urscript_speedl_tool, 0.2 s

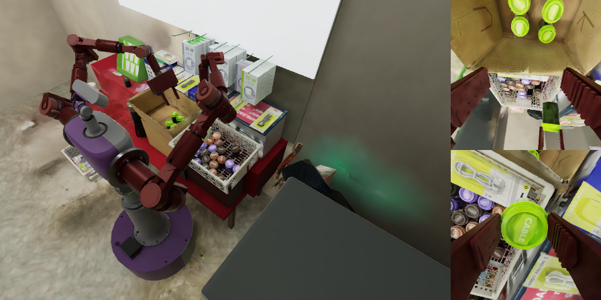R -108 830 1044, -3 99 16, 24 -14 96, 43. L -309 857 1121, 36 88 -30, 63 0 77, 70. Camera 1137, 0 76 65, 100 0 0

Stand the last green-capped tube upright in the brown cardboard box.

speedl(in_tool([0.247, 0.031, 0.003, 0.05, 0.15, 0.71]), a=5) # right
rq_move(168) # right
speedl(in_tool([0.000, 0.000, 0.000, 0.00, 0.00, 0.00]), a=5) # left
rq_move(63) # left
